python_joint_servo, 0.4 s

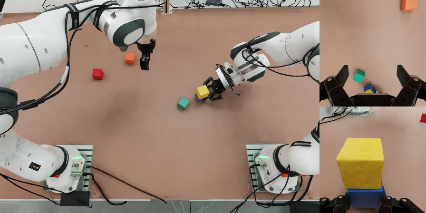R joints 12 29 8 -134 77 125 -158, 350 -193 35, -29 79 -53, 94 33 -3, 50. L joints -22 11 -25 -106 5 115 -128, 419 90 288, 0 1 -100, 98 -19 0, 88. Camera -59 21 1036, 33 3 -94, -1 -100 -3
right.servo_j([0.211, 0.510, 0.143, -2.343, 1.347, 2.173, -2.761])
right.gripper.move(0.050)
left.servo_j([-0.389, 0.199, -0.429, -1.843, 0.086, 2.006, -2.238])
left.gripper.move(0.088)

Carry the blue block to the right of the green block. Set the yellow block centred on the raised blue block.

right.servo_j([0.205, 0.565, 0.144, -2.305, 1.367, 2.178, -2.818])
right.gripper.move(0.009)
left.servo_j([-0.391, 0.213, -0.429, -1.827, 0.089, 2.002, -2.239])
left.gripper.move(0.087)
